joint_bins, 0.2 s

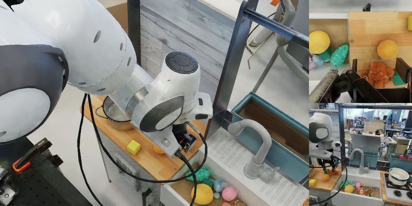R joints -8 50 3 -105 -2 155 -7, 612 -50 249, -1 2 -100, -5 100 2, 63. Camera 255 -349 1078, 41 42 -81, 71 -70 0

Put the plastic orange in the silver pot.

133 129 127 128 128 130 134 184
